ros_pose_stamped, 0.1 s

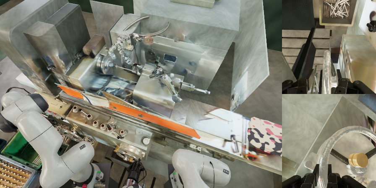R 116 -1 -81, 87 -19 -46, -3 90 -43, 19. L 352 684 -50, -14 -49 -86, 95 -30 2, 48. Camera -146 -50 1169, 57 2 -82, 2 -100 -2
right_pose: {position: {x: 0.1163, y: -0.0008, z: -0.0806}, orientation: {x: -0.126, y: 0.846, z: -0.184, w: 0.485}}
right_gripper: {position: 0.0195}
left_pose: {position: {x: 0.3522, y: 0.6840, z: -0.0496}, orientation: {x: 0.780, y: 0.568, z: -0.206, w: 0.163}}
left_gripper: {position: 0.0481}

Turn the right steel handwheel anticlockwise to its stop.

right_pose: {position: {x: 0.1212, y: 0.0086, z: -0.0607}, orientation: {x: -0.175, y: 0.820, z: -0.231, w: 0.493}}
right_gripper: {position: 0.0097}
left_pose: {position: {x: 0.3521, y: 0.6839, z: -0.0493}, orientation: {x: 0.780, y: 0.569, z: -0.206, w: 0.163}}
